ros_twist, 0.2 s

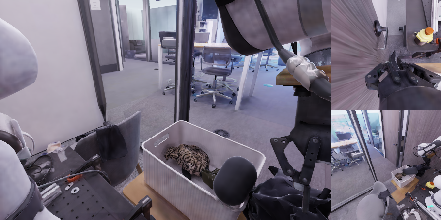R 313 -360 360, -53 -20 -82, -6 98 -19, 28. Camera 64 -299 581, 67 61 -43, 67 -74 -1

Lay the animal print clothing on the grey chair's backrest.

twist: {linear: {x: 0.002, y: -0.005, z: -0.009}, angular: {x: -0.01, y: -0.01, z: -0.01}}
gripper: {position: 0.029}
